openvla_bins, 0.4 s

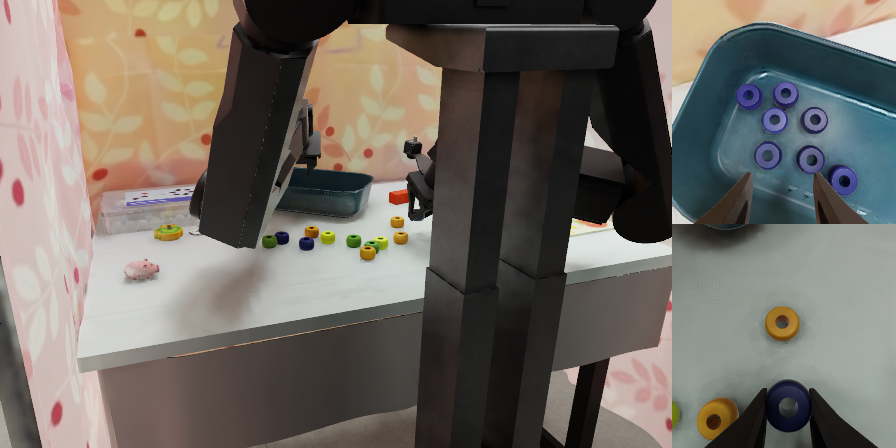R 160 -21 1069, -29 63 72, 85 -17 50, 26. L -83 -114 1196, -1 57 82, 100 -1 2, 38. Camera 391, 1 -94 -34

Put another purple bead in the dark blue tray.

110 103 138 127 115 123 32 133 139 93 133 114 123 99
